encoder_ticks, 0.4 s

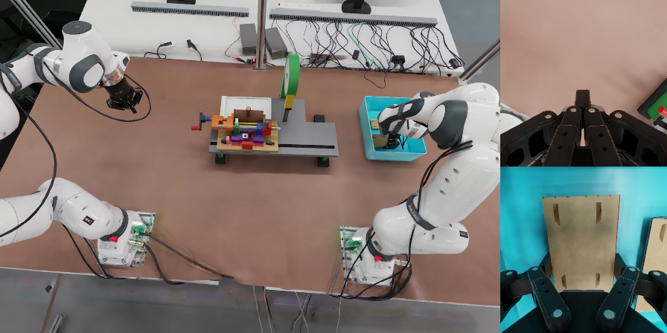R joints -7 25 -8 -131 6 157 -110, 514 -666 11, 2 -2 -100, 100 2 2, 73. L joints -27 -28 17 -141 8 113 -51, 398 460 320, 1 0 -100, 58 -82 1, 1. Camera -163 -22 1113, 41 2 -91, 7 -100 1
1968,2336,1962,563,2118,3834,802,73,1736,1724,2240,448,2144,3336,1463,1

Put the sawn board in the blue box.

1967,2336,1962,563,2118,3834,800,87,1736,1724,2240,448,2144,3336,1463,0
